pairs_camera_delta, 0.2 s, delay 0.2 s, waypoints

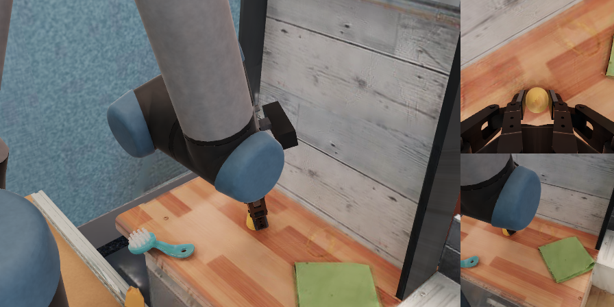R 42 92 812, 24 80 56, 19 53 -83, 29. Camera 538, 0 -84 -54

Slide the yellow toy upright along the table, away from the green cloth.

position x=-10 y=-22 z=-2 rotation rx=+0.1 ry=-0.2 rz=-0.1 grip=-29
